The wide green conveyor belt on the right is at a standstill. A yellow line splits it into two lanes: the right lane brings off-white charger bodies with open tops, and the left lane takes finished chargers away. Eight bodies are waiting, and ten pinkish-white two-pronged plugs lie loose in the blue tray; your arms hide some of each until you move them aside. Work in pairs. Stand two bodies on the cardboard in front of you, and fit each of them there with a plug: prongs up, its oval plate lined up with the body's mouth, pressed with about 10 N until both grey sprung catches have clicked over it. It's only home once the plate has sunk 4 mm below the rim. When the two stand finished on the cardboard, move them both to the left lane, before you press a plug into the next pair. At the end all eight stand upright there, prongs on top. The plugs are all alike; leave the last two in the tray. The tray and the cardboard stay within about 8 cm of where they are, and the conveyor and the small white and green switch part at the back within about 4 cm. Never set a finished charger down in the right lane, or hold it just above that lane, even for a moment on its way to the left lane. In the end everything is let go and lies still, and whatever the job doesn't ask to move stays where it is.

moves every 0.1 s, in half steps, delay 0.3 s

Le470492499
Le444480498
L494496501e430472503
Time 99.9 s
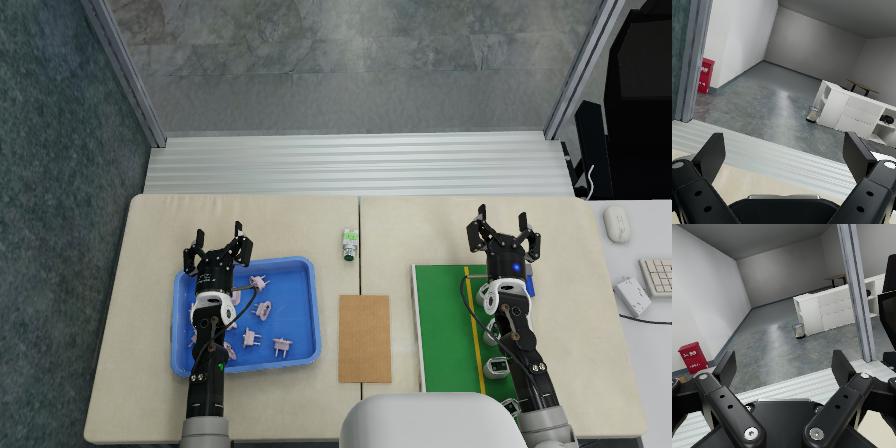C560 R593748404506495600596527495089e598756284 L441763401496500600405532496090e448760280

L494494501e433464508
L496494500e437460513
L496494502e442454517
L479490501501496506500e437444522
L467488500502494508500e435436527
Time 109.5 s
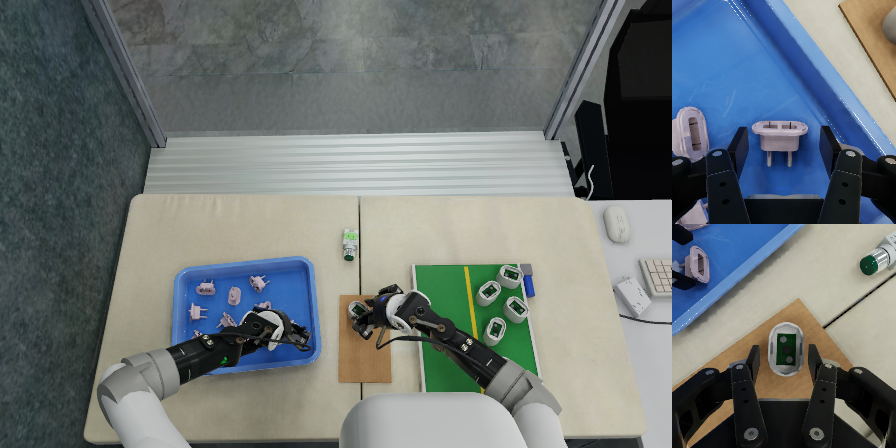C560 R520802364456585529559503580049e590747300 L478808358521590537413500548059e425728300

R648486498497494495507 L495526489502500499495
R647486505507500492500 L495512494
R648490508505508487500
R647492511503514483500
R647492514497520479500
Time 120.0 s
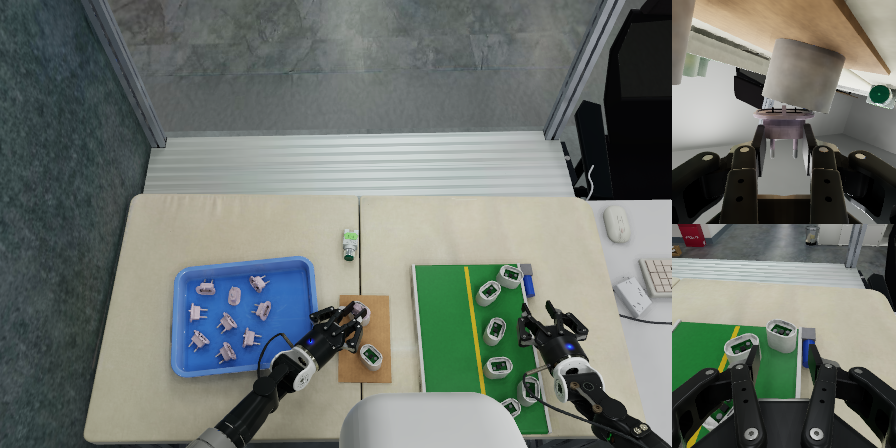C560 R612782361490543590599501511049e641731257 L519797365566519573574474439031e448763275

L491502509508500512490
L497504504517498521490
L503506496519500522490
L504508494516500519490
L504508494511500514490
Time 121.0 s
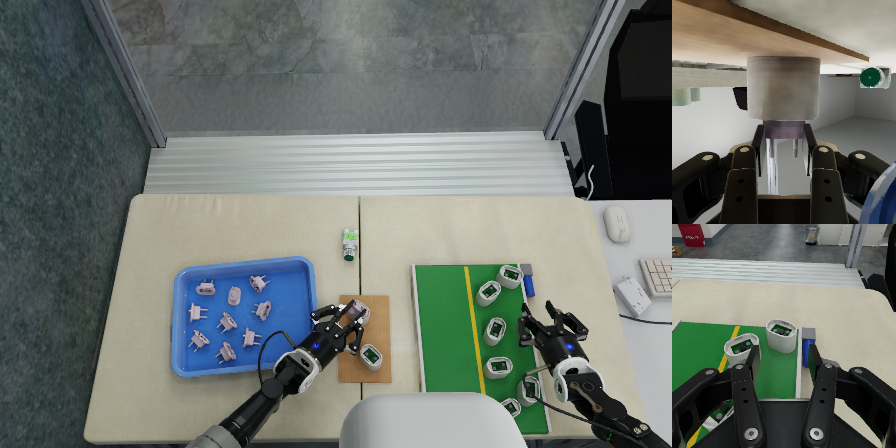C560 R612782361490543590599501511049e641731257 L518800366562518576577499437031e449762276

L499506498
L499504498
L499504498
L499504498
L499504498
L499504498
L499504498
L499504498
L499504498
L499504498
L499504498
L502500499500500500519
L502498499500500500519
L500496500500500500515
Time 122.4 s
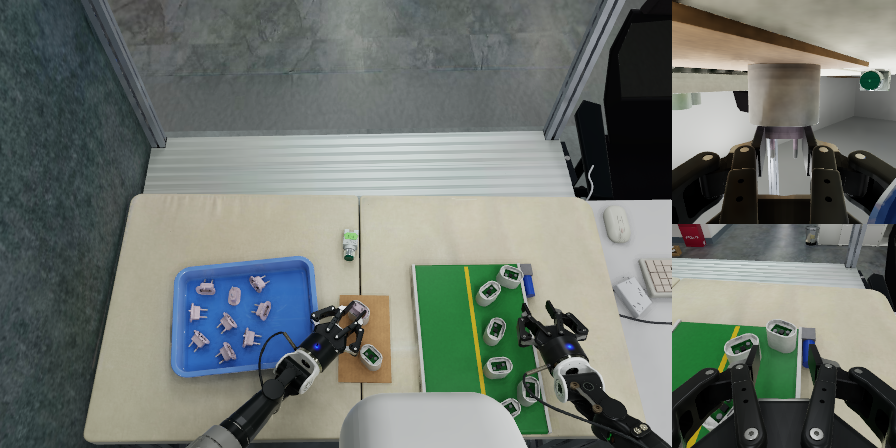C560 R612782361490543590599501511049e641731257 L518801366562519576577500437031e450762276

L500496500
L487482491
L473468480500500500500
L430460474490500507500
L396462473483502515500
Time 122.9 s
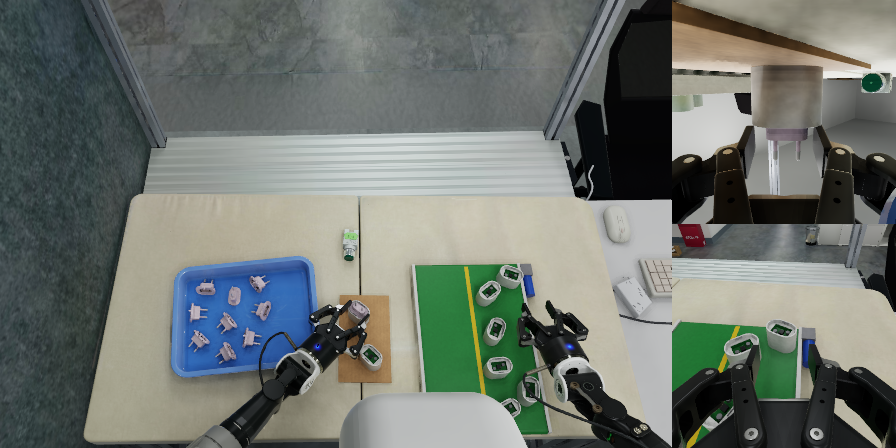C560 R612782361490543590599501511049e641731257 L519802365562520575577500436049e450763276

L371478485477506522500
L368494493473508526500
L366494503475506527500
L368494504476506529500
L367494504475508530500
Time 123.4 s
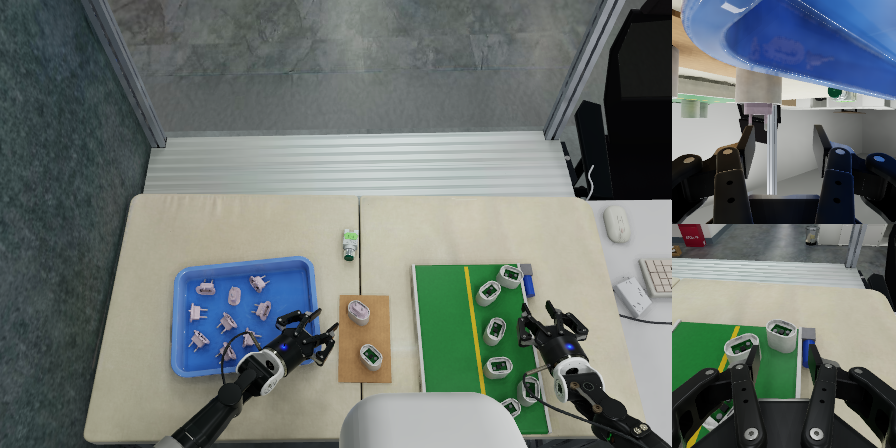C560 R612782361490543590599501511049e641731257 L498797358562541567574497433049e429755270

L366492507475508530500
L367492509476506529500
L371494509476506529500
L376498509478506528500
L383498510480506527500
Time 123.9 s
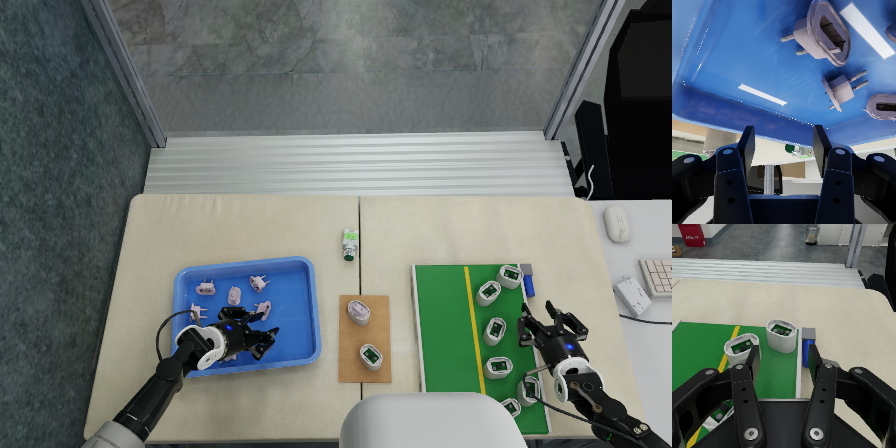C560 R612782361490543590599501511049e641731257 L465800355551572547569498428049e413741273

L418512511485504520500
L452522516493502512500
L486514511
L503498512
L507492510
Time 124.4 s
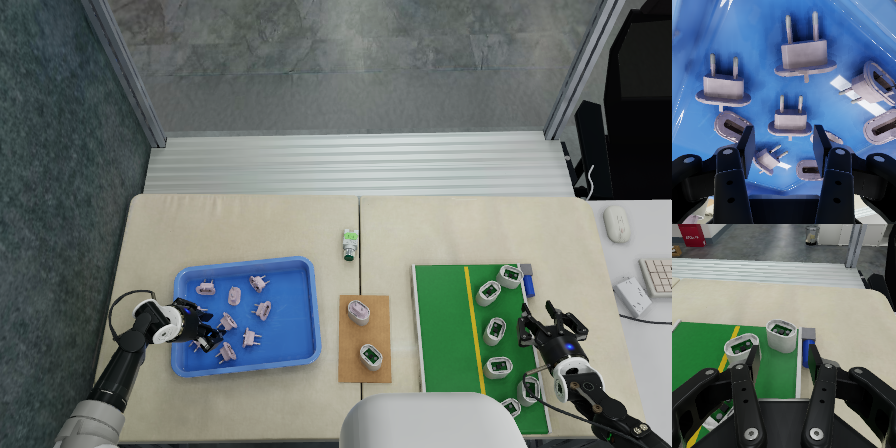C560 R612782361490543590599501511049e641731257 L438803355534590528566499425049e411733279

L506492508
L506492508
L505494506
L504494505
L504496503
L502498504
hold
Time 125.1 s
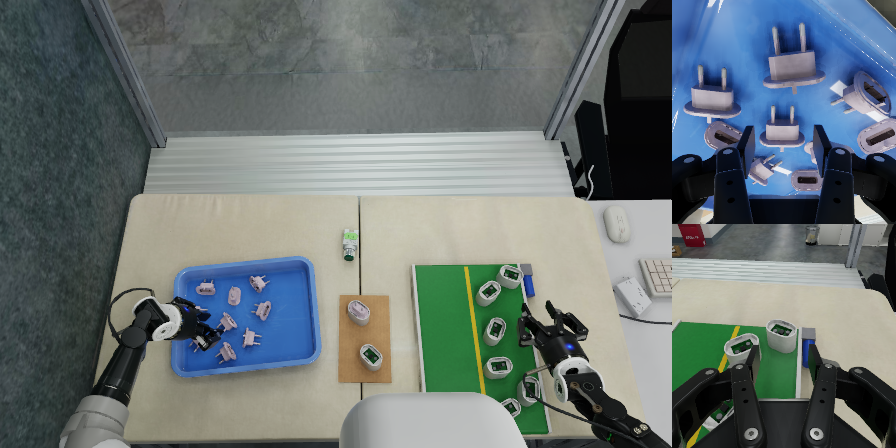C560 R612782361490543590599501511049e641731257 L436806356532591527565499424049e412733281

hold
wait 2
L508524507
L517548516
L524548513
L520534510
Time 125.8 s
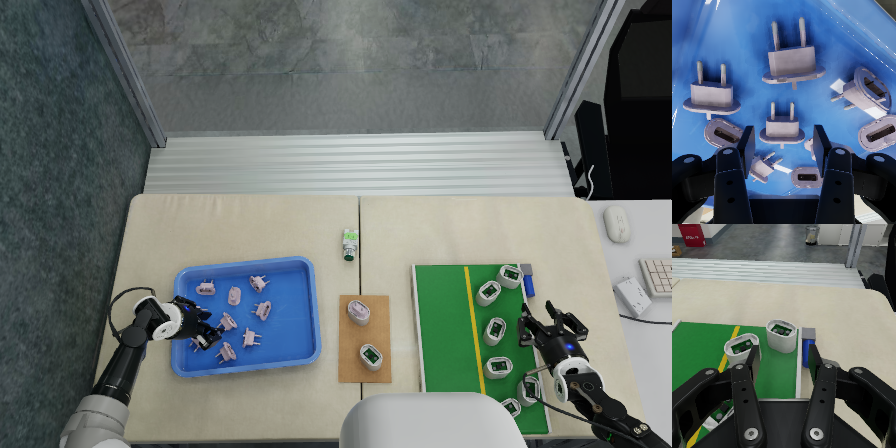C560 R612782361490543590599501511049e641731257 L436805356533591527565499424049e412733282

L509516505500502500467
L504506500500502500467
L499500498500502500478
L501502497500502500485
L499502498500500500485
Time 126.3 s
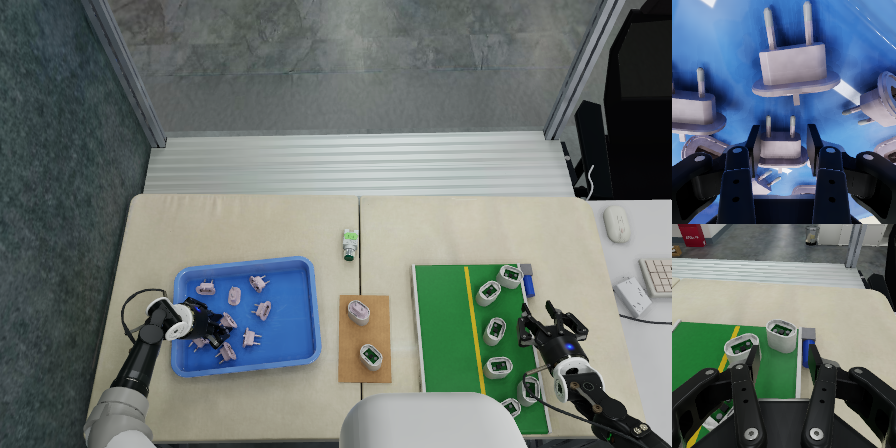C560 R612782361490543590599501511049e641731257 L439814359533590528565499424039e419737286

L499502498498500501485
hold
hold
hold
hold
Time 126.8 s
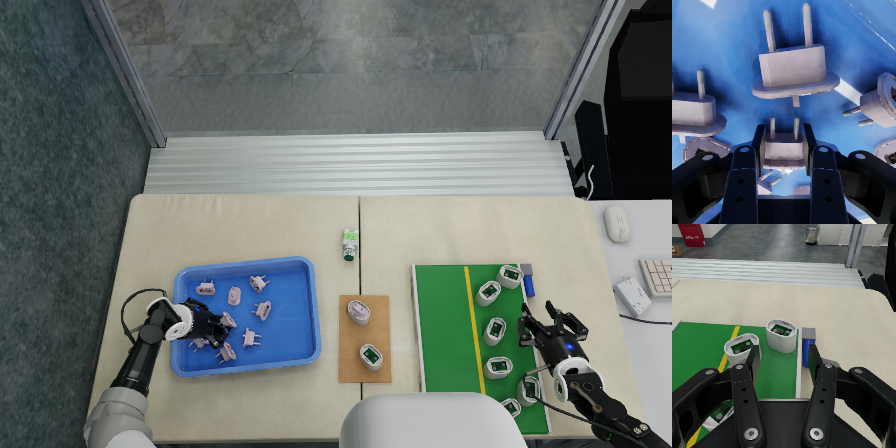C560 R612782361490543590599501511049e641731257 L439814359533590527565499424031e419737286

L506472499504504500490
L510444497509508500490
L520436495529526504490
L536442492546544507490
L546464485553548512490
L546484485557546517490
L556496477558542523490
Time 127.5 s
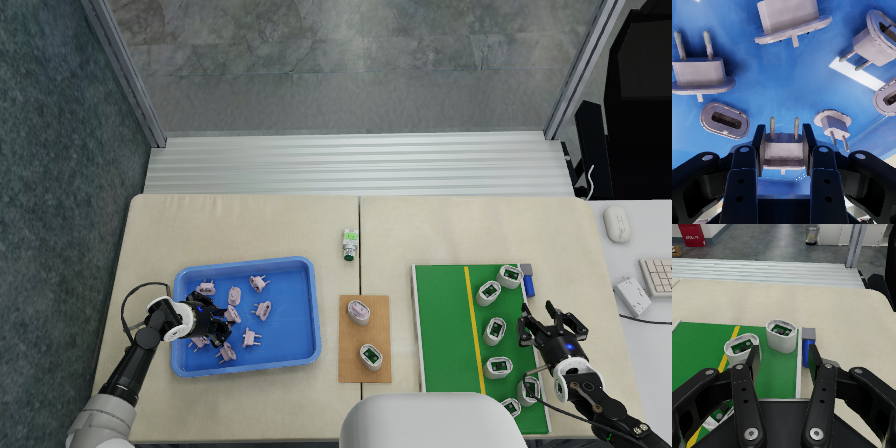C560 R612782361490543590599501511049e641731257 L445803359537586536553513416031e413735281

L559498476558538528490
L569498469555536531490
L573496467555532536490
L583496464552528539490
L590496461549526541490
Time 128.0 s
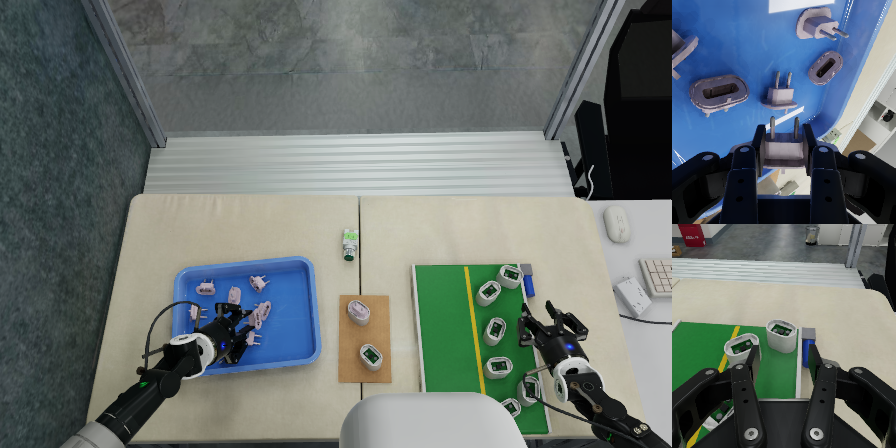C560 R612782361490543590599501511049e641731257 L458799357539567563510565425031e409736270

L593494462547530542490
L593494462547532542490
L589494464546536540490
L589494464544540541490
L582492472544542541490
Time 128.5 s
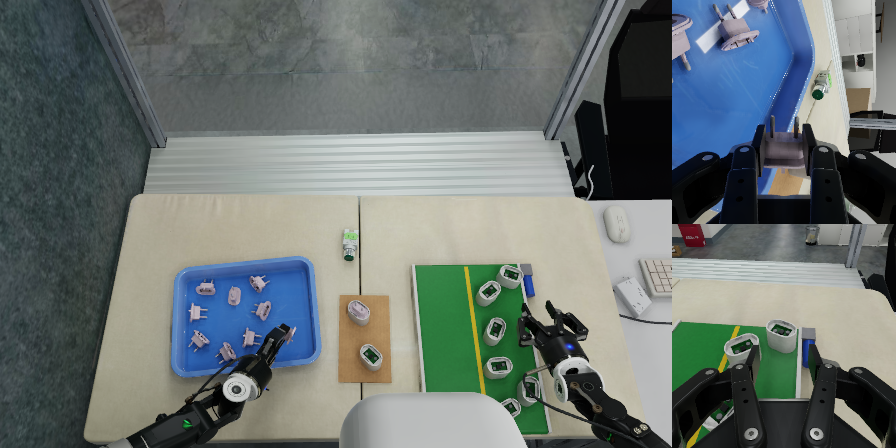C560 R612782361490543590599501511049e641731257 L478797349536546581462587467031e413743267

L583492473545542538490
L579494475549542536490
L581494474550544534490
L577498476551542531490
L575500477551538528490
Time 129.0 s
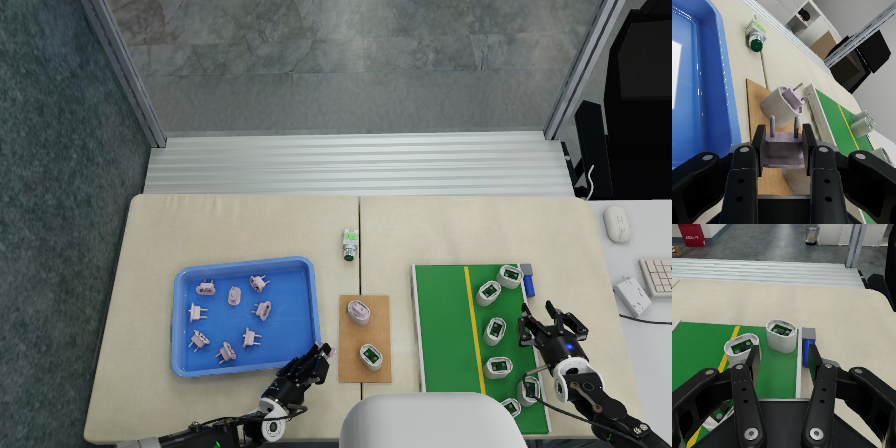C560 R612782361490543590599501511049e641731257 L500796340553528580430568523031e419748272

L558510483539528521490
L543516488528518513490
L522510494516508506490
L510504497
hold
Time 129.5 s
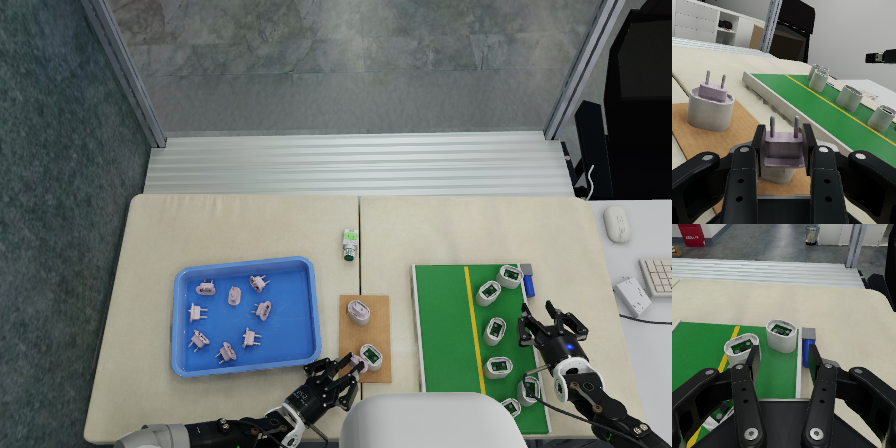C560 R612782361490543590599501511049e641731257 L517797335572513568432530567031e427750279

hold
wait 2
L514498515
L527498529
L531496532
L526500525
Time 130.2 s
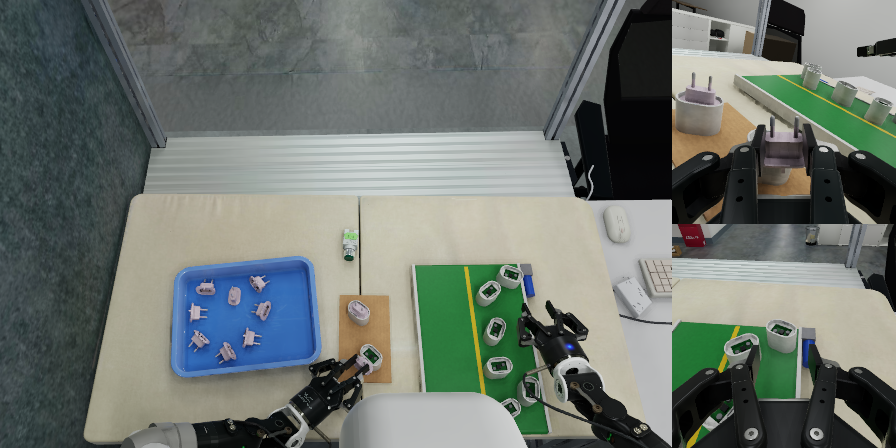C560 R612782361490543590599501511049e641731257 L519798334574511567433526570031e430752280

L513506514
L505510506
L494508510
L488504512
L491504509509500509490
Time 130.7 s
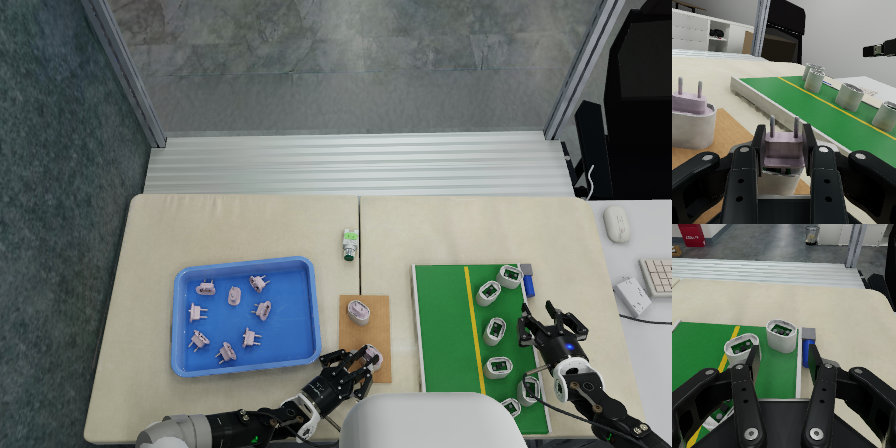C560 R612782361490543590599501511049e641731257 L524799340574511567433526570031e435753283

L495504504520500519490
L501508497521500521490
L503508496518500518490
L501512497513500514490
L501514497510500511490
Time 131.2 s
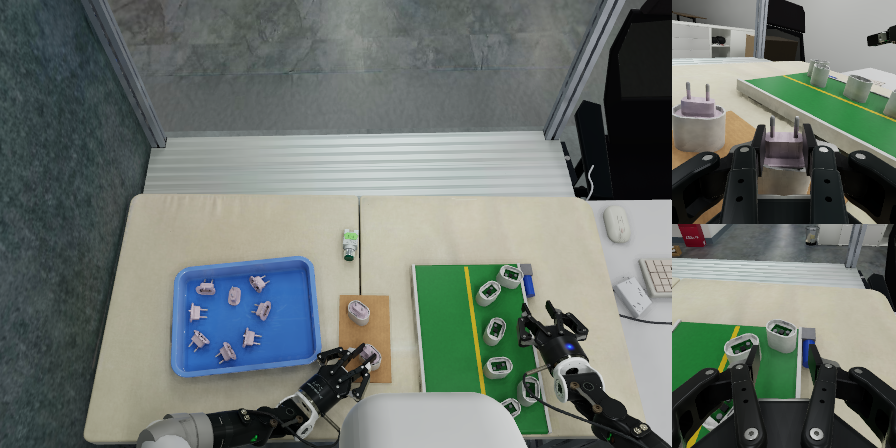C560 R612782361490543590599501511049e641731257 L523801341573511568432514572031e436753284

L498514496503500507490
L499508498
L498508496
L498508496
L498508496
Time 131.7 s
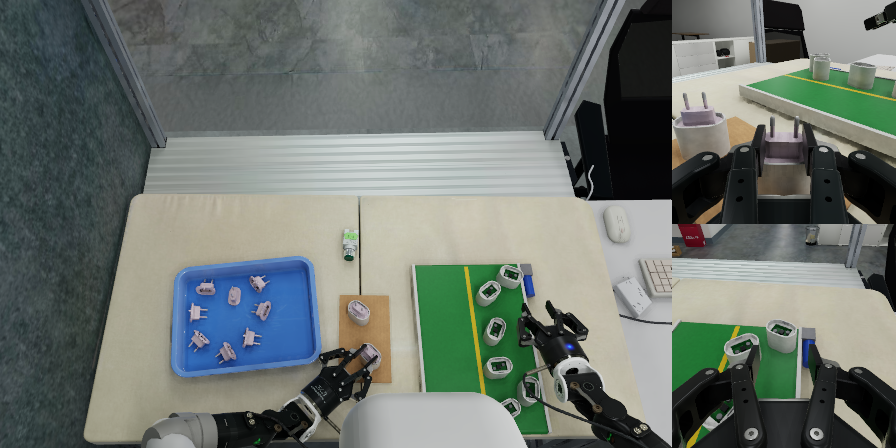C560 R612782361490543590599501511049e641731257 L524802341572510569431501572031e438754284

L498508496
L498508496
L498508496
L498508496
L498508496
L498508496
L498508496
L498508496
L498508496
L498508496
R472498489497494499500 L499504498498500501519
R444496480493488499500 L500498500498500501519
R405506464486478498500 L500496500498500501515
R381514455484472494500 L499494503
R366520452484468494511 L478482491498498501500
R364520453483468497511 L460468477496498502500
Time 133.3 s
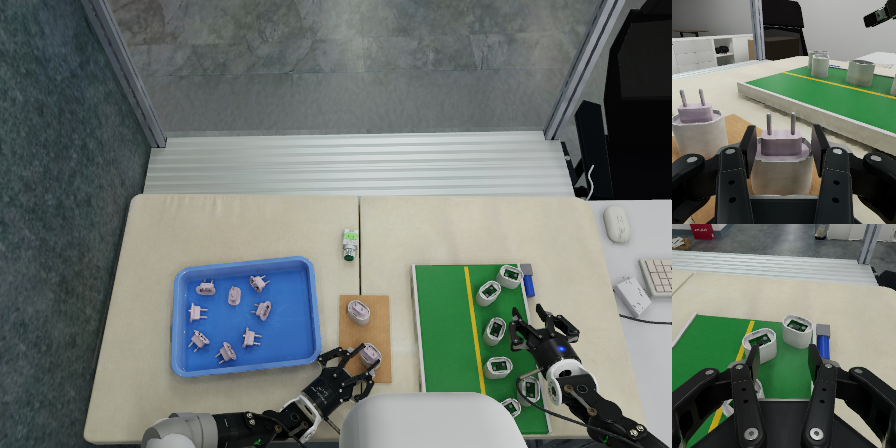C560 R604782358484546587598501517049e641731257 L524802340572512568431501573047e437753284

R364520453482470495507 L414470475483498511500
R364518453484470494500 L385476478470498517500
R360516454486468494500 L362488500466494521500
R360516454486468494500 L362498513462492523500
R363518455488468493500 L364498530466490525511
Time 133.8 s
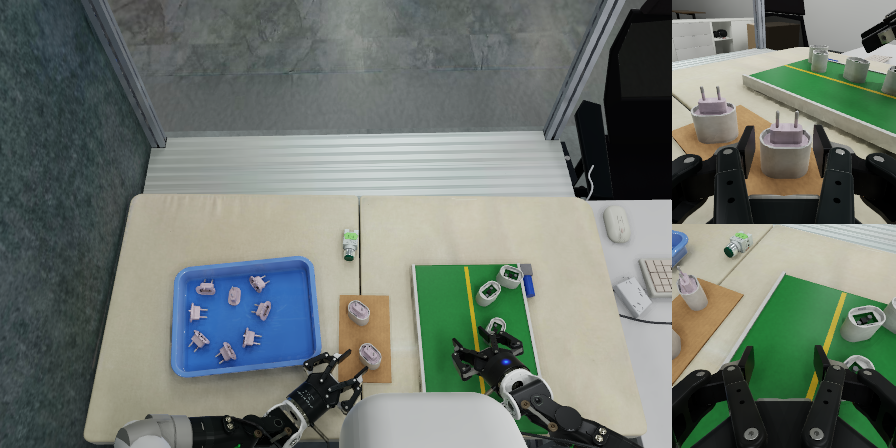C560 R571788345466562571590500543060e636737263 L513798335571522567431505572048e426747282

R366522456488470493500 L367496542469490524511
R399532471490478494500 L371494549472492525507
R431538487496486495500 L368494553473494526500
R469526495498494496500e470520503 L369492550475500530500
R488506497e488512494 L368492548476506534500
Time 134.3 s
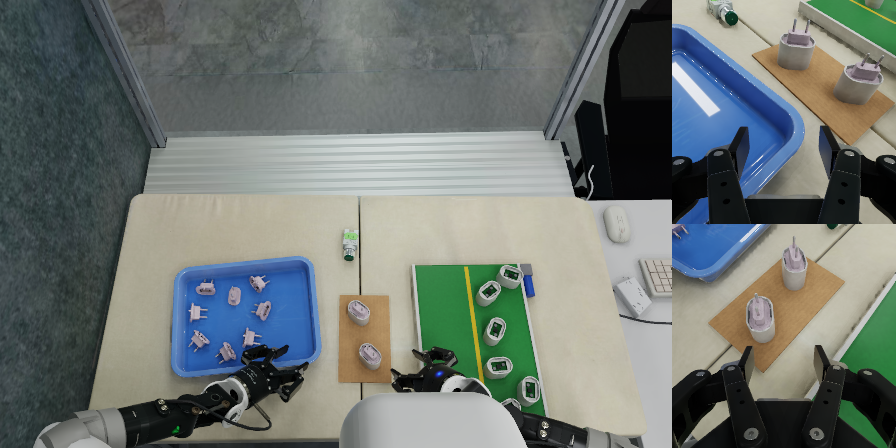C560 R538795333455573551575500566060e622747274 L480800338559558556425514564058e407726279

L371494540478514537500
L374494534479520539500
L382498531481524538500
L390504529480526536500
L422518522484520528500
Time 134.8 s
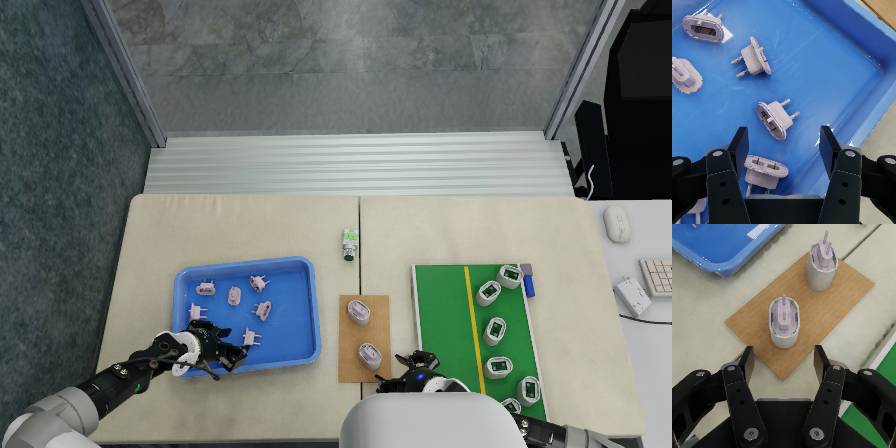C560 R532799331454575548573500569060e616751276 L447801346539585534426507567058e403714281

L452526521493514517500
L482518509496508506500
L499506503
L504500500
hold
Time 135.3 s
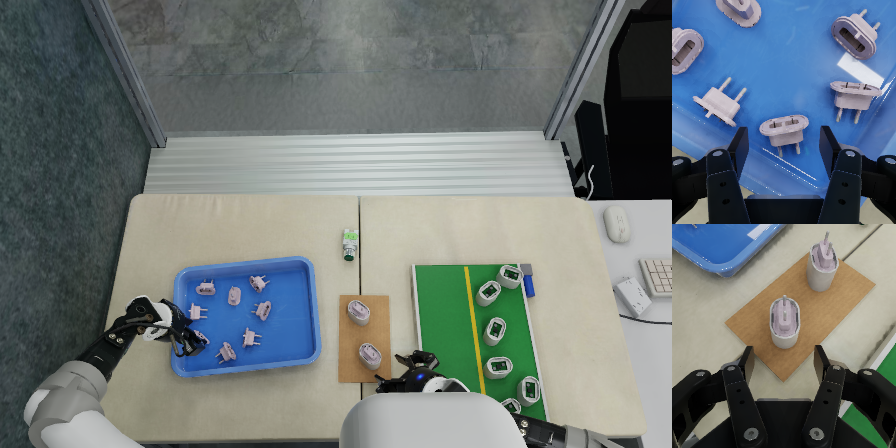C560 R532799331454575548572500569060e616751277 L425805351521596516438500579058e408714290

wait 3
R482510518 L505524502
R466518536 L508550503
R456530546 L507552501
R454542547 L506540499
R467538529 L502520499499500503463
R483526515 L501506497499500503463
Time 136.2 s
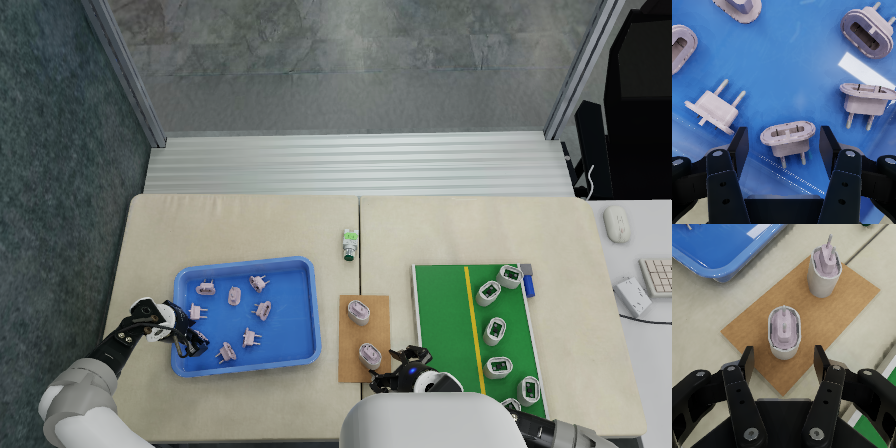C560 R528802336454575548573500569060e611753279 L425811352521596517438500579058e411717292

R494514505501500502461 L498500501500500500474
R496502502501500502461 L498500501500500500476
R499500498498500501473 L498500501500500500476
R499500498498500501485 L500500500500500500476e501492506
R499500498500500500485 Le501492506
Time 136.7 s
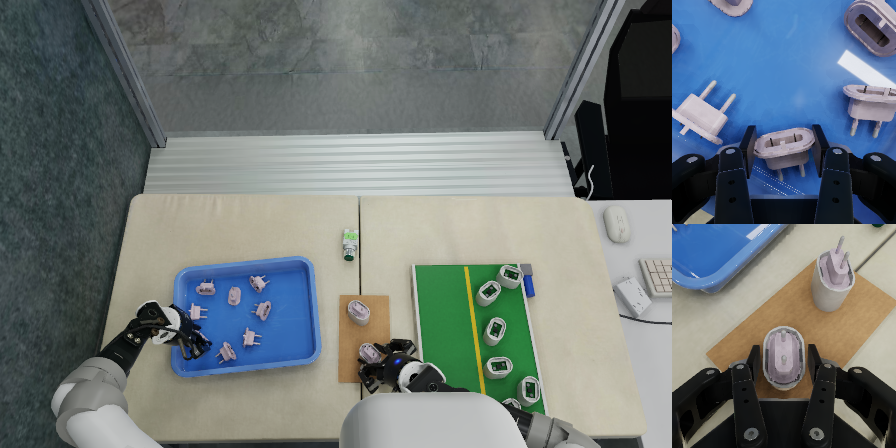C560 R523809342454574549573500569043e604755282 L426815352521597516438500579046e414720293

R499500498500500500485
R502500499
R502500499
hold
hold
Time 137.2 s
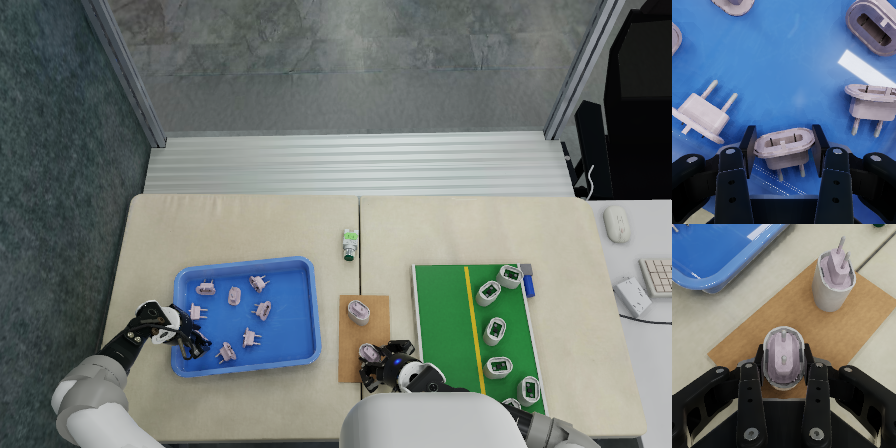C560 R523809342454574549573500569037e604755282 L426815352521597516438500579046e414719294

hold
R504476503 L504472503
R507450505 L506446504
R537434535502512499490 L535434523505486493490
R564434558502522499490 L571436537506476486490
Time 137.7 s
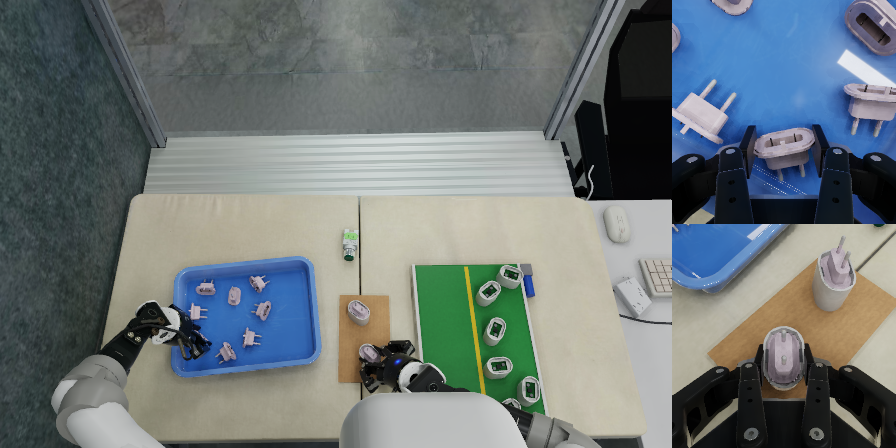C560 R523809341454574548573500569037e604755282 L426815352521597516438500579046e414719294

R588456575502528499490 L606464531500482491490
R598480584503530501490 L619488525496488500490
R606494586502532499490 L638504513495494504490
R605494585500532500490 L638508509496494506490
R603492584500532500490 L634520506498492505490
